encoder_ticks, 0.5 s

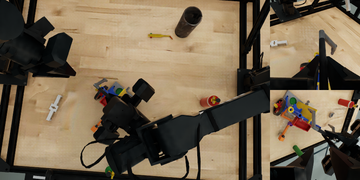R joints -6 71 81 -59 10 -101, 65 -145 307, 24 62 -75, -10 79 61, 21. L joints 28 121 112 -48 51 44, 110 -51 227, -53 -65 -54, -81 58 10, 9. Camera 148 21 756, -12 -1 -99, -7 100 0
1980,2853,2966,1373,2156,901,21,2369,3426,3323,1498,2624,2549,9

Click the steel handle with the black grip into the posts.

1980,2853,2968,1372,2156,901,21,2389,3444,3335,1551,2642,2587,0
